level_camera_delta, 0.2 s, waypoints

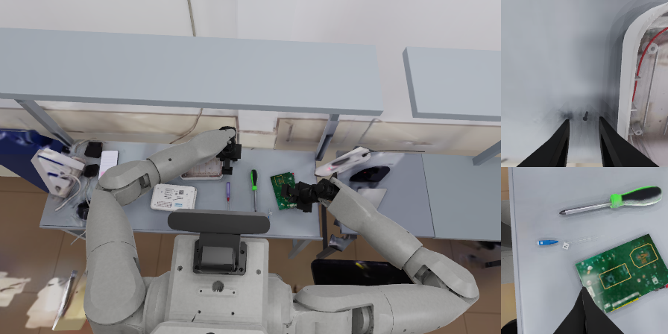R 181 1253 380, -49 87 8, 13 -2 99, 0. L -64 1355 598, 0 100 -1, -100 0 4, 28. Camera 1372, 2 92 38, 100 -2 0

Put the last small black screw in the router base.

R500500500500500501500 L500506500499500501501
